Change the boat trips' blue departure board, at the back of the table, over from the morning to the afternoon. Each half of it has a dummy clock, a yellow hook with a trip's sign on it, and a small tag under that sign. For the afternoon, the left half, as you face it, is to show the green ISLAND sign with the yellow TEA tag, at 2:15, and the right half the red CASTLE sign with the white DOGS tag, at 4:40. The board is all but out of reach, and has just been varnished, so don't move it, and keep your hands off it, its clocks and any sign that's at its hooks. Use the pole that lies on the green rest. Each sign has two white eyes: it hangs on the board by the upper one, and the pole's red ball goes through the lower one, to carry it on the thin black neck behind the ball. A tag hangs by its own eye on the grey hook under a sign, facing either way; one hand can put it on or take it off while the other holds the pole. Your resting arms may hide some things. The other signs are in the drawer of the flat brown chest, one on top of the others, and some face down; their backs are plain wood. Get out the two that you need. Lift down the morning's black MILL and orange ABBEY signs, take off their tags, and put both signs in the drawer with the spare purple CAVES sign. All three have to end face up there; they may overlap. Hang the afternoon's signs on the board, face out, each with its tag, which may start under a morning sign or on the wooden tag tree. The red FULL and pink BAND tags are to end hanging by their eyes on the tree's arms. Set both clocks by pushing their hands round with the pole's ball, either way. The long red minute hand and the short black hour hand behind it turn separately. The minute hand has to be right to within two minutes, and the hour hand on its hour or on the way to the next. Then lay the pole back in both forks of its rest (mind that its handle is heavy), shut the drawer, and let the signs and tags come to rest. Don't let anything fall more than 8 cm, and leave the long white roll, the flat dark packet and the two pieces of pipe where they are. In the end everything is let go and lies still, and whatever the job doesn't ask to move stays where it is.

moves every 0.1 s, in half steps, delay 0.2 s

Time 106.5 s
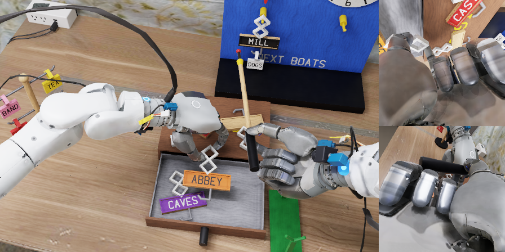C553 R524655364412496547508401507013e613620255 L511699380513599495576493564025e411639307

L539510482489500498490
L535510482490502500490
L528508486492500500490
L524504489
L518504490496500499490
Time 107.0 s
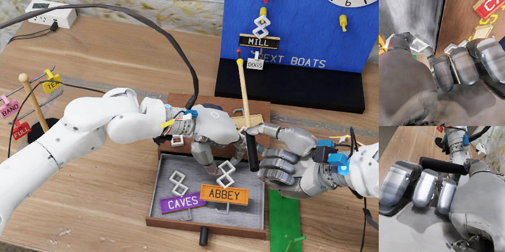C553 R524655364412496547508401507013e613620255 L518702376513598487577498564025e417640308

L516506487494502499490
L516506488
L517504492496500499490
L516504490
L511502494
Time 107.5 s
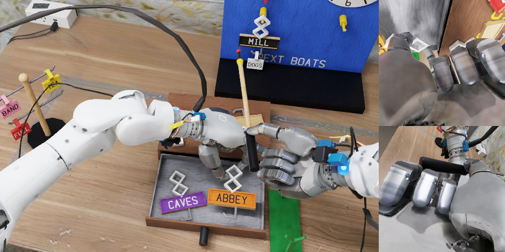C553 R524655364412496547508401507013e613620255 L522703374514598484577500564025e420641309

L507500496
L504502497
L504502497
L504500497
L504500497
